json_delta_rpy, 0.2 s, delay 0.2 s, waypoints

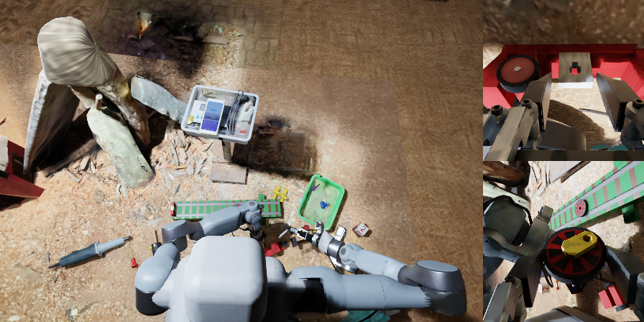R 249 -245 286, 42 73 -54, -7 -57 -82, 56. L 180 -122 58, -47 -19 -86, 45 -89 -5, 41. Camera 25 -30 1568, 40 1 -92, 3 -100 0

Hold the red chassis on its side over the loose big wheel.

{"right": {"position": {"x": 0.2, "y": -0.2, "z": 0.0}, "rotation": {"roll": -0.1, "pitch": 0.0, "yaw": 0.0}, "grip": 0.14}, "left": {"position": {"x": -8.4, "y": -4.7, "z": -9.4}, "rotation": {"roll": -1.2, "pitch": 0.2, "yaw": -0.2}, "grip": 0.41}}
